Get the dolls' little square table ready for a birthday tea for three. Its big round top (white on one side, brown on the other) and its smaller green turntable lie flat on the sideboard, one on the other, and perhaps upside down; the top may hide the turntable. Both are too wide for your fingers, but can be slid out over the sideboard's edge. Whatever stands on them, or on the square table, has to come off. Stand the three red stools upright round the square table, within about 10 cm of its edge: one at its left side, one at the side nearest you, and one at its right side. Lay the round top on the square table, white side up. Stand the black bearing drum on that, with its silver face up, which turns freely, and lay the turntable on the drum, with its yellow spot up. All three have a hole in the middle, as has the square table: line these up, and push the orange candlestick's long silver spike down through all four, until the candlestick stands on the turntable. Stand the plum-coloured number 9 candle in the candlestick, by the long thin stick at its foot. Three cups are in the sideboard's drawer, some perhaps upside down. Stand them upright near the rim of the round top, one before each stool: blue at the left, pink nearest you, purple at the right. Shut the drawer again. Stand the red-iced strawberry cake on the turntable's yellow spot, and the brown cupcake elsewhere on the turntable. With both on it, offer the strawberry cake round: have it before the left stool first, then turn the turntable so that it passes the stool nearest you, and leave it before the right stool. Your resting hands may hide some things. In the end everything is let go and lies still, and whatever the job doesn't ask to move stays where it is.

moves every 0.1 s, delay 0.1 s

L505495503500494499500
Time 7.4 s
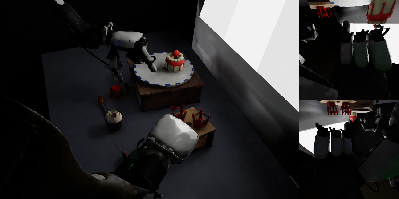C539 R503634370462554575425529441095 L489638449527554420590457501095

L509490506500489498500
L515480513498478499500
L521472521498469499500
L522471523494467503492
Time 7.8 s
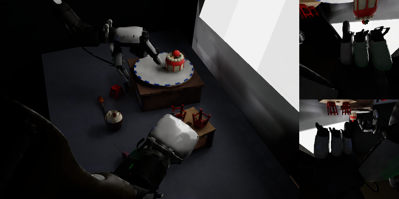C539 R503634370462554575425529441095 L497631458553555436584456532095

L522474521491468507492
L523482521488471512491
L526486518484475513494
L528491512483483514500
